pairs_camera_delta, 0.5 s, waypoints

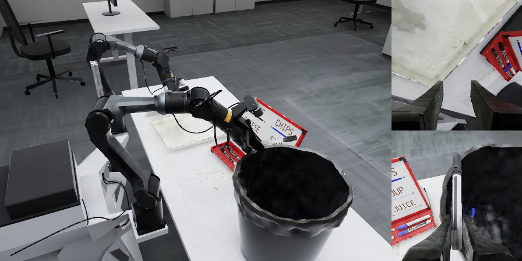R 177 38 896, 75 50 42, 10 55 -83, 13. L -79 -99 1387, 34 93 16, 86 -24 -45, 35. Camera 840, -1 -83 -55

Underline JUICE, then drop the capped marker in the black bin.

R: position x=+32 y=+22 z=-52 rotation rx=+0.3 ry=+9.5 rz=+3.7 grip=-13 | L: position x=-1 y=-1 z=+0 rotation rx=+0.0 ry=-0.2 rz=+0.1 grip=+1
